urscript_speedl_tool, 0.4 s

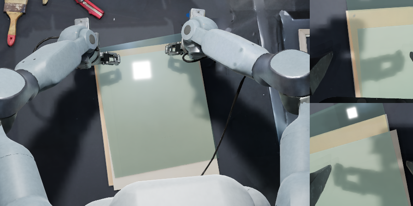R 102 1443 427, -7 99 8, 99 7 -7, 101. L -175 1435 389, 11 99 4, 99 -11 9, 101. Camera 1459, 0 98 18, 100 0 0

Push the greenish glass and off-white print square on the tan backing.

speedl(in_tool([0.027, 0.007, -0.003, -0.07, 0.11, 0.20]), a=5) # right
rq_move(0) # right
speedl(in_tool([-0.116, -0.017, -0.016, 0.01, 0.02, 0.25]), a=5) # left
rq_move(14) # left
